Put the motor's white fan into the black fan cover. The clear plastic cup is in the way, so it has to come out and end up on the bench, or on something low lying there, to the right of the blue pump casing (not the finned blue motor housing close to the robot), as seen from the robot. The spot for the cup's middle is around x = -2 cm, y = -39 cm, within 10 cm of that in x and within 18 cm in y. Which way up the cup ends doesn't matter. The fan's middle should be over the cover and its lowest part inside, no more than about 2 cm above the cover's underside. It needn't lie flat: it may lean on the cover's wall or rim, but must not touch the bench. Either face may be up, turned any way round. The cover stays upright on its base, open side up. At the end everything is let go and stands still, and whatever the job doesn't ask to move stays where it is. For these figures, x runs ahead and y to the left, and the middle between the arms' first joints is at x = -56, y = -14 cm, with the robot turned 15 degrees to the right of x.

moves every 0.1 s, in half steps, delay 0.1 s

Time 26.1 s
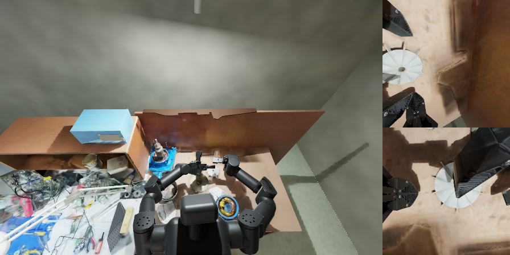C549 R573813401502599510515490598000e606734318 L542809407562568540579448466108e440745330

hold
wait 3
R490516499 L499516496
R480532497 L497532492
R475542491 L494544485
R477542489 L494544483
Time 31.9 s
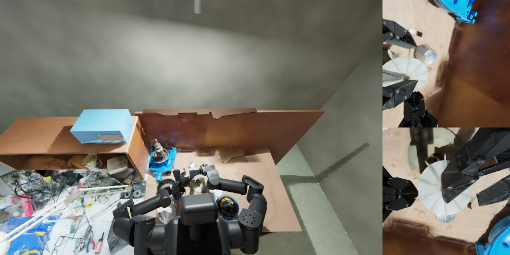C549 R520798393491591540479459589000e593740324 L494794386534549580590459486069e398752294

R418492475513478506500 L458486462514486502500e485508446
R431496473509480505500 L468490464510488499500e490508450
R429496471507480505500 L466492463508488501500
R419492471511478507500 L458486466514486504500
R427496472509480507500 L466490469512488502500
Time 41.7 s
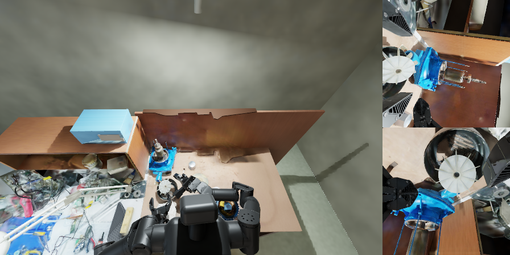C549 R464788378442561553455421542000e583749321 L439785346477512597595480525108e390744250

hold
hold
hold
hold
hold
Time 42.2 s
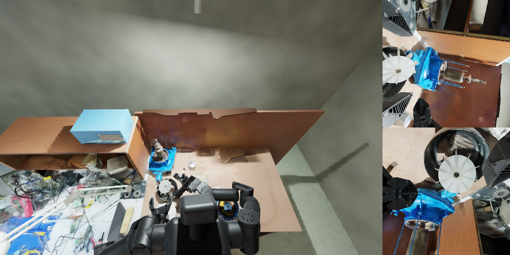C549 R464788378442561553455421542000e583749321 L439785346477512597595480525108e390744250

done
